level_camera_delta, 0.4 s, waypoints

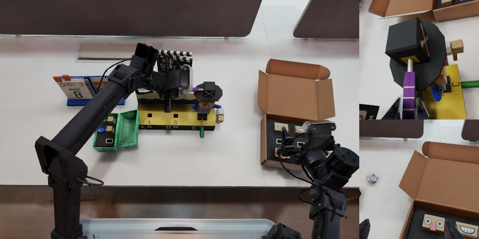R 354 662 308, -9 35 93, 100 3 8, 69. L 33 650 445, 79 58 20, -1 33 -94, 10. Camera 876, 1 89 46, 100 -1 0

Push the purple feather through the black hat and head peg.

R500500500500500500501 L515500498500501499494
